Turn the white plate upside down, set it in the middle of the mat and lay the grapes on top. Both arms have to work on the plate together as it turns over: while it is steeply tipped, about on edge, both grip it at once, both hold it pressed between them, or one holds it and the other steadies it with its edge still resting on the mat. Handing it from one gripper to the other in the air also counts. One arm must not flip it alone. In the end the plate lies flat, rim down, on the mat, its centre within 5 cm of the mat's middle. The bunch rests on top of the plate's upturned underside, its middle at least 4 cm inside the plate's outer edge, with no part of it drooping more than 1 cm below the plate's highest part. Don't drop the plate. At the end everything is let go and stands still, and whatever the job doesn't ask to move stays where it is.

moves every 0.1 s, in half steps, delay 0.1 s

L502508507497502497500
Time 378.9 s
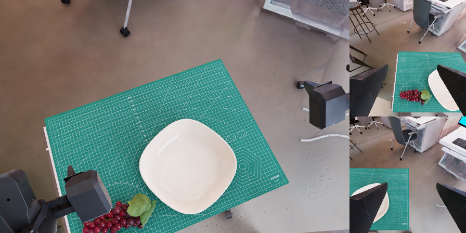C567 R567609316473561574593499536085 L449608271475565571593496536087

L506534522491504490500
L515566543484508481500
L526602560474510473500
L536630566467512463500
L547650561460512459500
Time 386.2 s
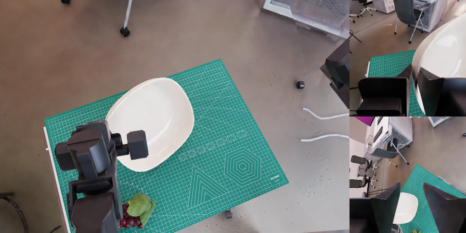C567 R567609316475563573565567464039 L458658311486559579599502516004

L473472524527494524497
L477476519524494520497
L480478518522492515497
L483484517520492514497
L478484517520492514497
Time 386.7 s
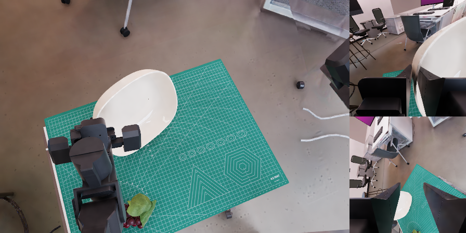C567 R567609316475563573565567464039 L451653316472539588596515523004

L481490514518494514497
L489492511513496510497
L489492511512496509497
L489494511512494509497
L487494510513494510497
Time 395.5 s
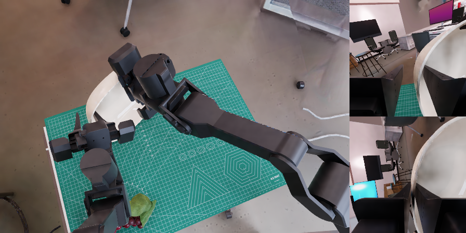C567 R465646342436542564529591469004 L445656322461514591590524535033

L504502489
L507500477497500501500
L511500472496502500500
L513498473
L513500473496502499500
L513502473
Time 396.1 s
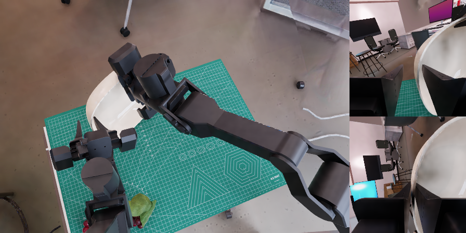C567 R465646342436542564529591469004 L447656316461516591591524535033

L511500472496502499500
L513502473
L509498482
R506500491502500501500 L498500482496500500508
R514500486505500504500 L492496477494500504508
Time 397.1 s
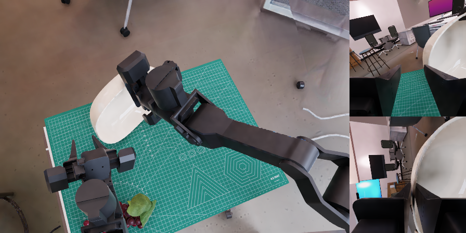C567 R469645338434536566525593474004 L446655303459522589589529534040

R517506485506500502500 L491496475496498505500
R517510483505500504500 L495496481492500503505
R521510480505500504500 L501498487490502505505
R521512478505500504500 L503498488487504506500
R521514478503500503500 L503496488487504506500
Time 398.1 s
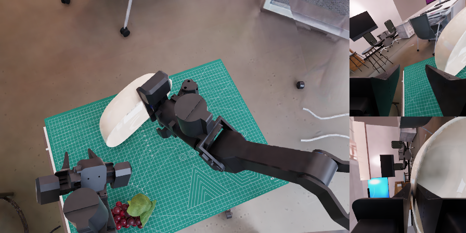C567 R478645329432523569517597484006 L445653296460532586587541526045

R521522478 L505504487488504504500
R521518478498500499495 L505502487490504505500
R522522477 L505500487489506506500
R523526479 L505502487487506506500
R514522486 L506502491492504503500
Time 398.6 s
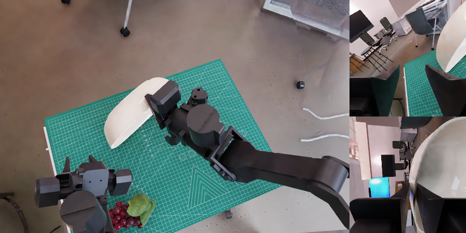C567 R483646325431522569515598485008 L446654293461538584587546519045

R514524486496500494515 L504502491493502502509
R518532481493500491515 L504504489490504503509
R521536478491500490510 L507502488488506504500
R519528479491500490500 L505504487487506506500
R520530482491500490500 L505504487488506504500
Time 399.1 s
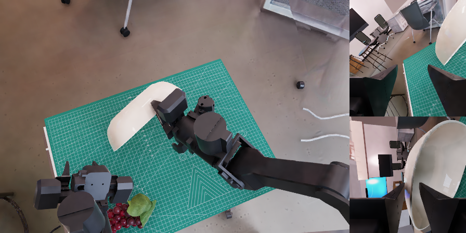C567 R487650321432526568519597482024 L447655290463545582586550511053

R519534479491500490500 L507504488488506504500
R519538479489500489516 L507502488490506505505
R519542479488500487516 L508504486487506506505
R518542481488500487510 L506506485487506506500
R518538481489500489500 L506508485486508503500
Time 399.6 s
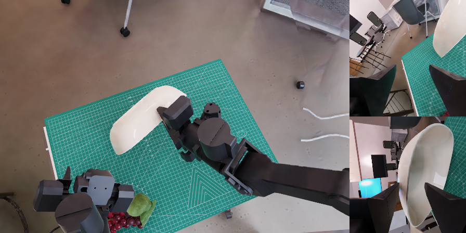C567 R491653317434534567524594476043 L449656286465552578584554501058

R520544482488500487500 L506506485486508503500
R515540484489498489500 L506504491490506503500
R513532488493500491518 L506504491492504503500
R511526487494500493518 L506506490490506503500
R514528486492500493513 L507504488488508504500
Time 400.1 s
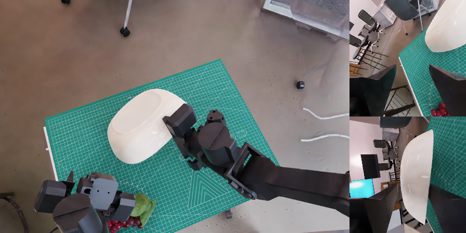C567 R495661313437544564532590470054 L450657283468558575582556492058

R514530486492500493500 L507504488488508504500
R514530486492500493500 L506506485488506502500
R512528485492500493500 L505506487490506503500
R511530487494500493516 L506506490490508503509
R511532487496500494516 L507508488488508502509
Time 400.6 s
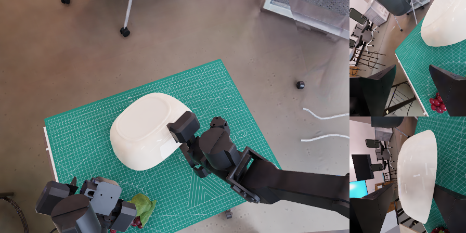C567 R498667310440551561537586464063 L451659280471565570580557481060

R513532490495500496511 L507506488488508502500
R511532487495500496500 L505506487488508502500
R511532487 L507508488488508502500
R511532489498500495500 L506508490490506503500
R507524492 L506506491493506502500
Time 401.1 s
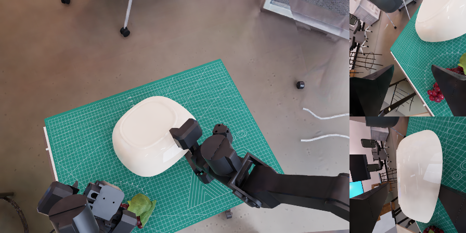C567 R501673308441554560539584462077 L453661277474571565578556471066

R509526493497500497509 L503504493493506502505
R510530491496500499509 L504506489491506501505
R510532491498500499508 L504508489490508503500
R511534489 L506510490488508502500
R508532490 L506508490488508502500
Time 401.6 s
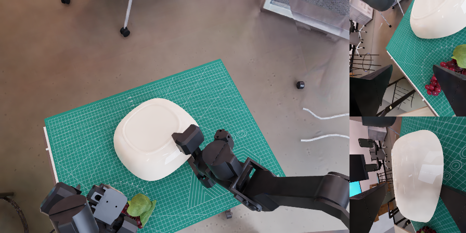C567 R503679306441556559540583462084 L454663274476575561575554462071

R511534489 L505508487489508500500
R507524492 L506506491493506502500
R510526491 L506508490491508501505
R508528490 L508514486487512501505
R513532490 L507518483485512500500
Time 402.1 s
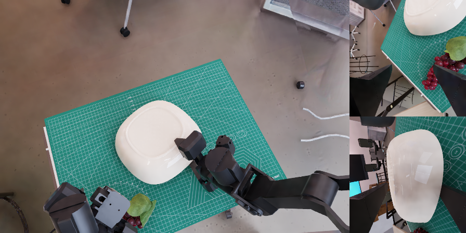C567 R504685305441555559540583462084 L455665271480580556572551453074

R513532490 L508518484485514500500
R517522485 L507516488487512501505
R521512480 L506516490487510499505
R526506478 L506514490489508500500
R524504477 L506512491489510500500
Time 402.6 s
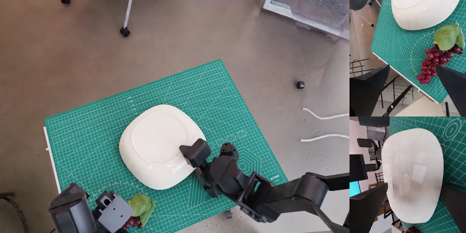C567 R508689301441556559540583462084 L457669268485586548566545440081

R524506477497500497500 L506514491489510500500
R521506478 L505514493490510498500
R517498485 L502512494492508499505
R511488489 L503510497494506498505
R509484493 L503508497494504498500
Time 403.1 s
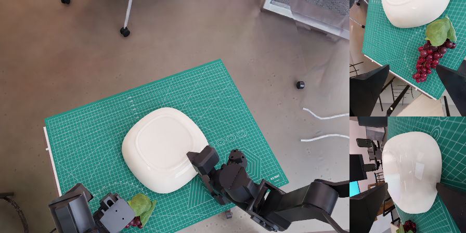C567 R512688297442556559541583461084 L458672266489590542561539432084

R510492491 L503508497494504500500
R509492493 L501508498
R507494492 L501508498496504499500
R507494492 L501506498
R507496492 L501506498496504499500
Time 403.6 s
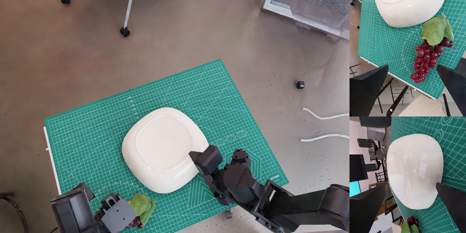C567 R513684296442556559541583461084 L459674265491592539560536428086

R507496494 L503506499
R506496496 L502504501497502501500
R509498495 L501504498497504501500
R507496494 L500504500
R506496496 L500504500498502499500
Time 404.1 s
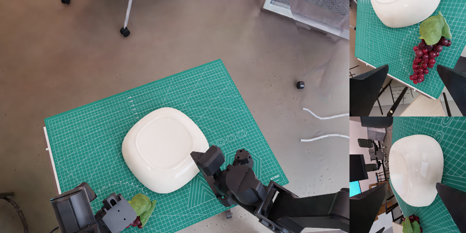C567 R514682295442556559541583461084 L459675265492593537558535426086

R507498494 L501504498496502499500
R509498495 L503504499
R507498494 L503504499
R506496496 L503504499496504499500
R506496496 L502504501
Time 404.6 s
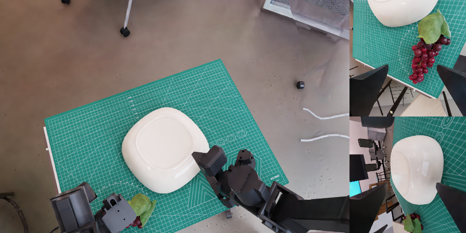C567 R515680294442556559541583461084 L459676265493593535557533424086

R506500496 L501502503
R504504495
R504506495
R503506497
R503504499
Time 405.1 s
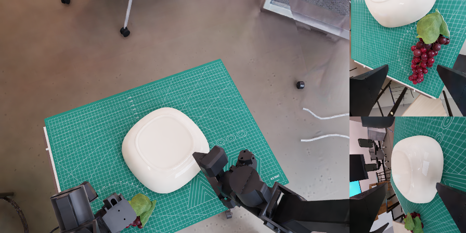C567 R515679294442556559541583461084 L459677265493594534555532423086

R503504499
R503504499
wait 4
R507496505499502497500 L503512497491512496500
R512486509498504499500 L503522497482522491500
R513480511499504497500 L503528497477528487500
R513480511497504497500 L503524497477528487500
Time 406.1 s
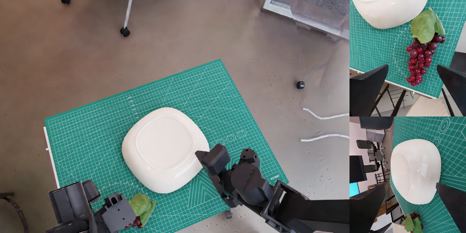C567 R517678295444558559541582460084 L460680264501596527549523416086

R514480514497506497500 L504524500478526489500
R514482514497506497500 L503526499478526489500
R514480514 L505526498479528487500
R514478514498504499500 L505524498479528487500
R512480513496504499500 L503524499488516493495
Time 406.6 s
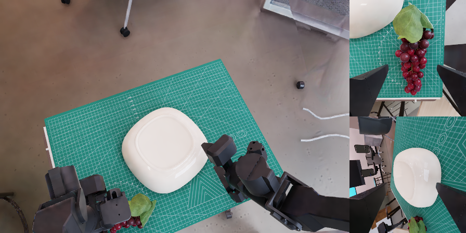C567 R521674298448561560542579456084 L461686263516599506529501404086

R512482513497504497500 L499522502496506499495
R512482513499504497500 L499520502500500500495
R512484509498504499500 L499518502
R508486507498504499500 L500518500
R505486509 L500516500
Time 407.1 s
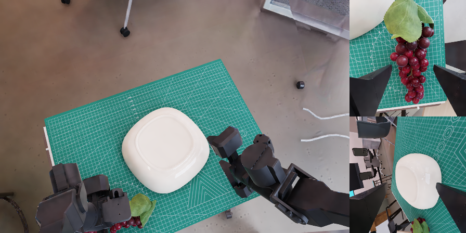C567 R524670301451563560542577452084 L462692263518598501524497403075

R505486509498502499500 L500514500
R508490507 L500512500
R507492505498502499500 L500510500
R504492506 L500508500
R504490506501502498500 L500508500
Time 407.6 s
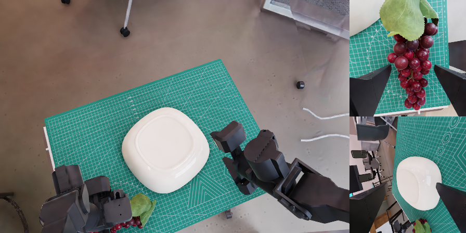C567 R526668302453565560541576450084 L462695263518598501524497403076

R505492504499502497500 L500510500
R505492504 L499510502
R506490507500502500500 L500508500
R505492504 L500508500
R504492506500502500500 L500508500
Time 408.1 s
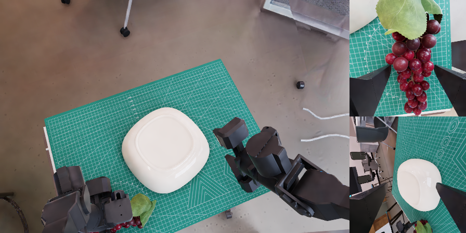C567 R527666303455566560541575449084 L462697263518598501524497403076

R504492506498504499500 L499508502
R504492506 L500508500
R504492506 L500510500
R502492505 L500506500
R501496503 L500504500500500500495
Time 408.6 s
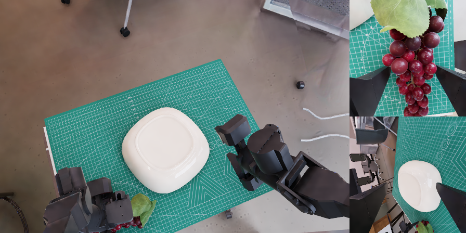C567 R528665305456566561541575448084 L462699263518598501524497403076

L500500500500500500495
L499500502500500500491
L499500502500500500491
L499500502500500500491
L500500500500500500491
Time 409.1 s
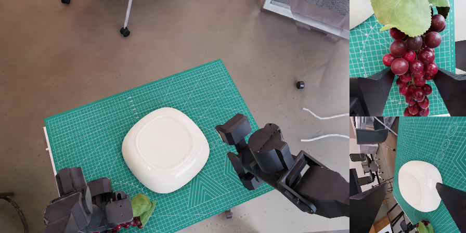C567 R528664305456566561541575448084 L462699263518598501524497403059

L500500500500500500491
L500500500500500500491
L500500500500500500491
L500500500500500500491
L501500498500500500491
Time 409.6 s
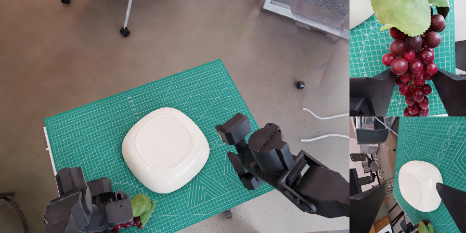C567 R528664305456566561541575448084 L462699263518598501525497403050

L500500500500500500495
L500500500500500500495
L499500502500500500495
L500500500500500500506
hold
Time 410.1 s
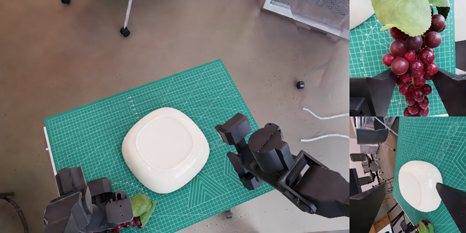C567 R528664305456566561541575448084 L462699263518598501525497403050

hold
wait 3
L505470509500496500500
L510440517500494500500
L525426544502486501500
L542430568502478501500
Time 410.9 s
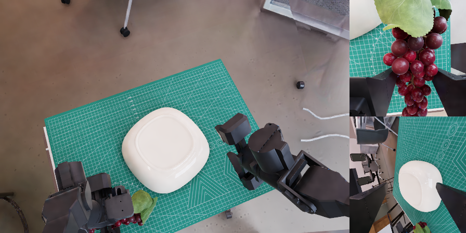C567 R528664305456566561541575448084 L463692265518598502527497404048

L550432580502474501506
L550432580501474498500
L550434576501474498500
L548434575500474500500
L547434577500474500500
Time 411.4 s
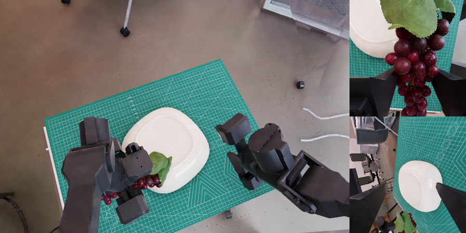C567 R528664305456566561541575448084 L475676285517598506547497412047

L549432577501476498500
L534466554501482498500
L520494536502488501500
L512514524499492502500
L512510524500494500500
